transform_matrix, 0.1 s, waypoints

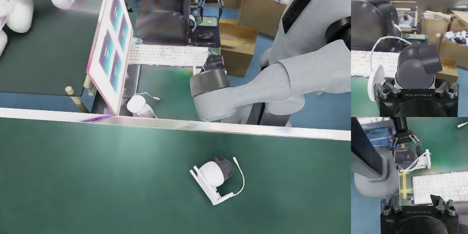R 299 -276 227, -8 30 -95, 99 -7 -10, 71. L 272 -137 61, 8 -88 -46, -99 -11 2, 87. Camera 399 600 947, 3 -46 -89, -100 -7 0
right matrix: 0.092 0.993 -0.077 0.299 0.953 -0.065 0.297 -0.276 0.290 -0.101 -0.952 0.227; gripper: 0.071
left matrix: 0.069 -0.994 0.084 0.272 -0.459 -0.106 -0.882 -0.137 0.886 0.022 -0.463 0.061; gripper: 0.087

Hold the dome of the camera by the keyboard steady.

right matrix: 0.093 0.993 -0.077 0.299 0.953 -0.066 0.296 -0.276 0.288 -0.101 -0.952 0.226; gripper: 0.070
left matrix: 0.053 -0.995 0.090 0.272 -0.462 -0.104 -0.881 -0.137 0.885 0.005 -0.465 0.057; gripper: 0.070
